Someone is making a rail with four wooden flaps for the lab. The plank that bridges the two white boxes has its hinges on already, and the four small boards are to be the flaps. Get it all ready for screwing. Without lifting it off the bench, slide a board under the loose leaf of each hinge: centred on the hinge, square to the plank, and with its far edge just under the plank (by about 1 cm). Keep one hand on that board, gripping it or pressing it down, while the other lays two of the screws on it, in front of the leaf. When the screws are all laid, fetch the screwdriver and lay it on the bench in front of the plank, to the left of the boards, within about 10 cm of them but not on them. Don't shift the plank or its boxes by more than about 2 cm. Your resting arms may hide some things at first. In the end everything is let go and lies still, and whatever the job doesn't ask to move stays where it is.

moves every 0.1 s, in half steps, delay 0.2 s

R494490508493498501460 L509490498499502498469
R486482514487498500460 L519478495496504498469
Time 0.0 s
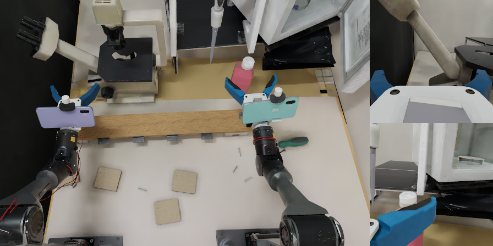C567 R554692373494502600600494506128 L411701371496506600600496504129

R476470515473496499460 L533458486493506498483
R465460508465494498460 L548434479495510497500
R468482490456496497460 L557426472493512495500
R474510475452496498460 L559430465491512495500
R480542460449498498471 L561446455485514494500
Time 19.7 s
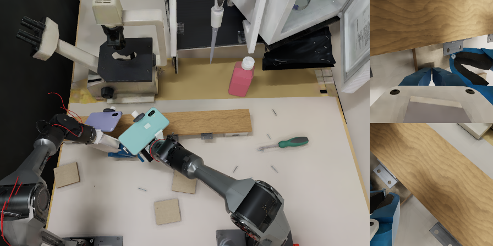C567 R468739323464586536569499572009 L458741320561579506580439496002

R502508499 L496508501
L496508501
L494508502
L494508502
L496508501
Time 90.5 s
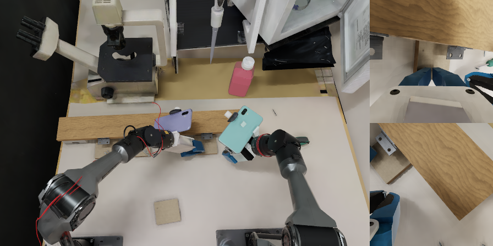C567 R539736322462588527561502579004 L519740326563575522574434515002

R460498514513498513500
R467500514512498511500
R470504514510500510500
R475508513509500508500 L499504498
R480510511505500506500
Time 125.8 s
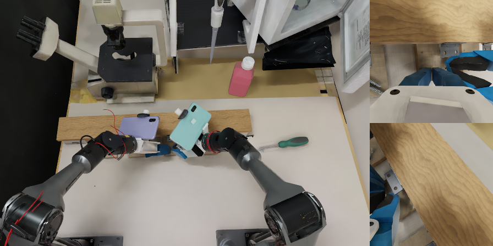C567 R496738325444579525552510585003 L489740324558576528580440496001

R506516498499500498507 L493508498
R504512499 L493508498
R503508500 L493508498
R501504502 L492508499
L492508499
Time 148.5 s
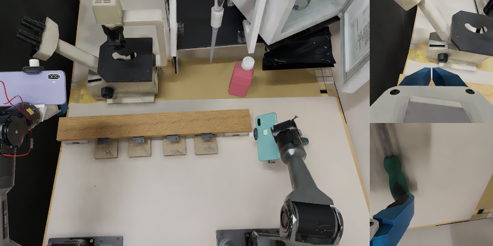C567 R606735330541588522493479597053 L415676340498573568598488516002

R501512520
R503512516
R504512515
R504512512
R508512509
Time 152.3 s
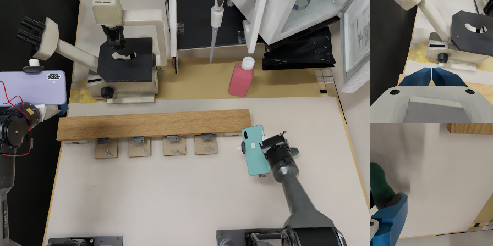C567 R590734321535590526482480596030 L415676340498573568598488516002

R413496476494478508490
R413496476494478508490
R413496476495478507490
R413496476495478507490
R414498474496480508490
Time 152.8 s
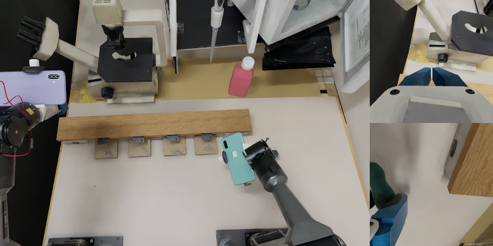C567 R572734318526593527467482593030 L415676340498573568598488516002

R414496474496482508490
R414496474496482508490
R414494474496482508490
R411492477498480510490
R411490480498480510490
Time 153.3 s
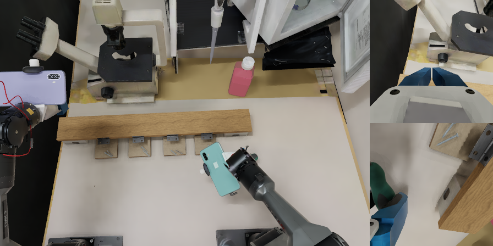C567 R555735313518594527453484587030 L415676340498573568598488516002

R411490480498480510490
R410492478499480508490
R411496477499480508490
R411496477498482507490
R410496478498482507490
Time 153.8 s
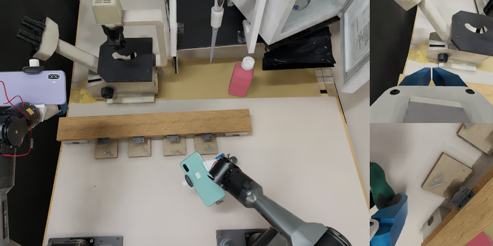C567 R537734309509595529441481578030 L415676340498573568598488516002

R408494479499480508490
R410494478499480508490
R410496478499480508490
R409496477499480508490
R406494483500480510490
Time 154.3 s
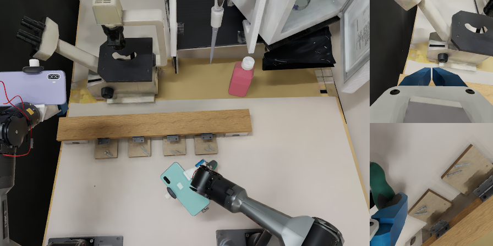C567 R521734305501596529430480569030 L415676340498573568598488516002

R403494489500478510490
R401494498503478510490
R400492504503478510490
R401492508503476510490
R402490510504476507490
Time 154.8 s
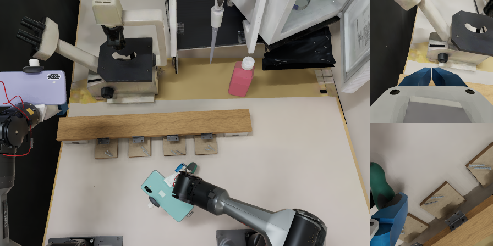C567 R503735304493595530422476558030 L415676340498573568598488516002

R401492508504476507490
R401492506505476509490
R401492506503476510490
R400490507505476509490
R398488508505474509490
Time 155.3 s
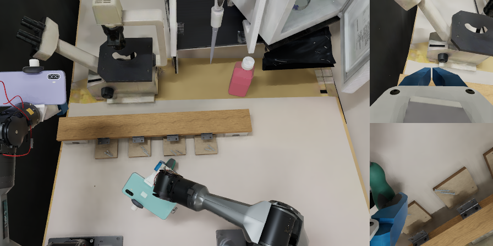C567 R486735306485594530415472545030 L415676340498573568598488516002

R399488505506474511490
R399488505506474511490
R399488505506476511490
R399486505508476509490
R399484505508476509490
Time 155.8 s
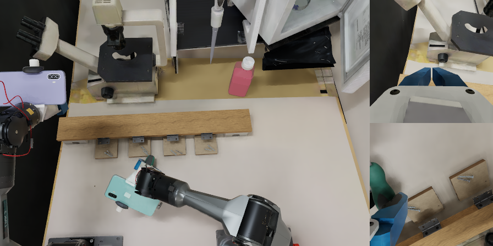C567 R468736309477593530410468530030 L415676340498573568598488516002

R399484505508476509490
R397484507509476511490
R397484507509476511490
R397482504509476511490
R397482504509476511490
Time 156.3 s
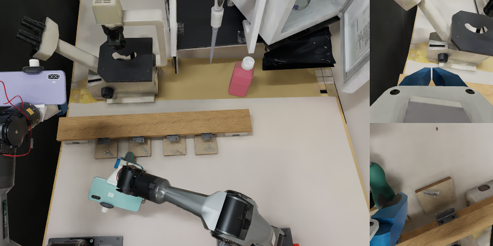C567 R450736312470590531408464515030 L415676340498573568598488516002

R397480504509476511490
R397480504510476512490
R399480503512476511490
R399480503510476510490
R398478501512476511490
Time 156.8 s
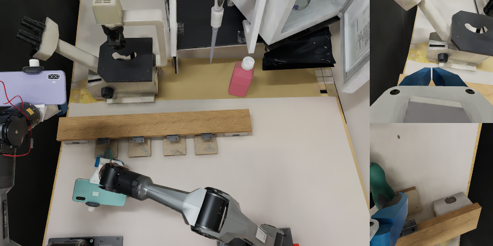C567 R432737314462587531408460499030 L415676340498573568598488516002

R408478501510478510490
R418478497512480508490
R442480496508484506490
R451486494507486505490
R457490494505488506490
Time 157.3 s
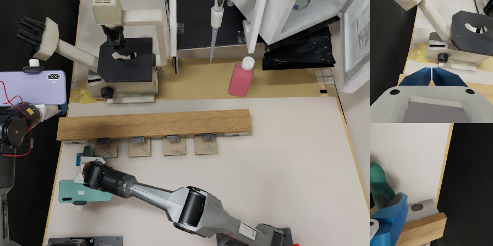C567 R416738316454583532411457485030 L415676340498573568598488516002

R465488492504492505490
R471492490502494506490
R474492490502496506490
R474492490502496506490
R472492492501496507490
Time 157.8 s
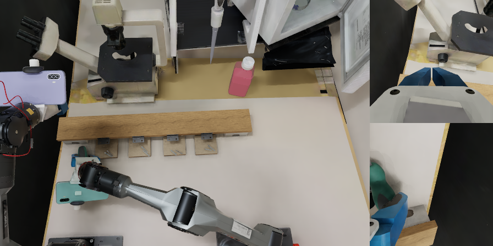C567 R412741317454583531411458481030 L415676340498573568598488516002

R475498492501496507490
R477502491501496504490
R480504491
R484506490
R488510489
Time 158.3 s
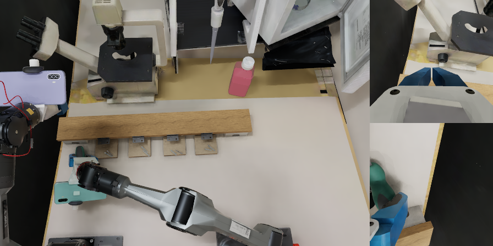C567 R409741317451581532413456480030 L415676340498573568598488516002

R491510489
R493510488
R493510488
R493510488
R493510488
R493510488
R493510488
R496510488
R497510490
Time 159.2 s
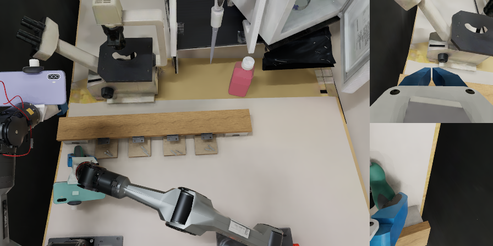C567 R408740317451581532413455479030 L415676340498573568598488516002

R498510491
R501508494
R501508494
R502508496
R503504495499500498514
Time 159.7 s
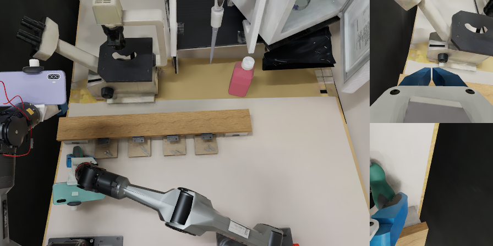C567 R407740317450580532413455478030 L415676340498573568598488516002

R505500496499500498510
R506490498499502498509
R513482500
R525458493496502495509
R535434489497502497507
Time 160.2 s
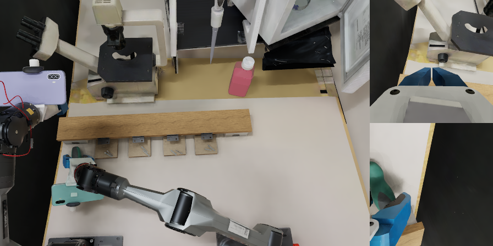C567 R406740316449580532414454477042 L415676340498573568598488516002

R540412488
R535390492
R520398502504502507500
R509420511505502509500
R503444513504502507500
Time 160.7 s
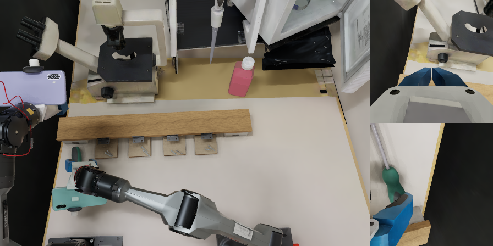C567 R412732311453583529412458479049 L415676340498573568598488516002

R503456513504502507500
R501456514504502507500
R501454514504502507500
R497454515504502507500
R497464513504502507500
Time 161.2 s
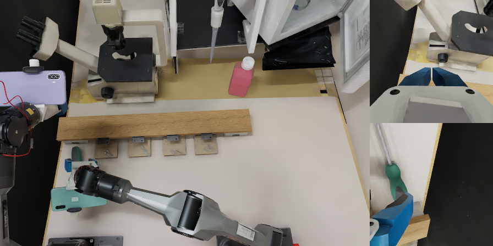C567 R413730311453583529412457479049 L415676340498573568598488516002

R499480508
R501494507
R501502507
R502504506
R501506504
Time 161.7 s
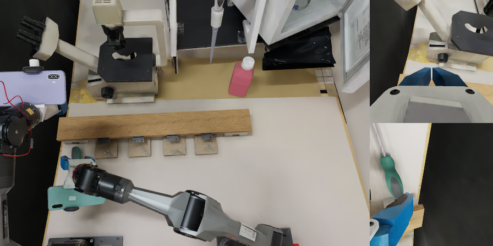C567 R412725311450581530414455478049 L415676340498573568598488516002

R501506502
hold
hold
hold
hold
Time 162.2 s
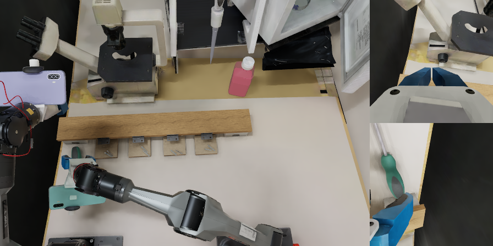C567 R413726312450581531413455478049 L415676340498573568598488516002

hold
hold
hold
hold
hold
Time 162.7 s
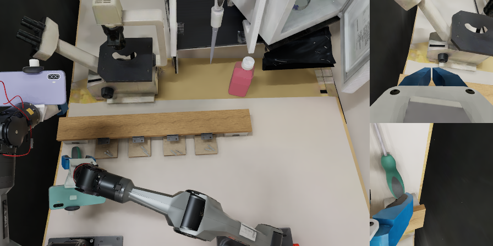C567 R413726312450581531413455479049 L415676340498573568598488516002

hold
hold
hold
hold
hold
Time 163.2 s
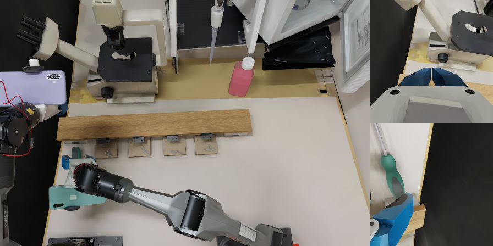C567 R413726312450581531413455479049 L415676340498573568598488516002

done
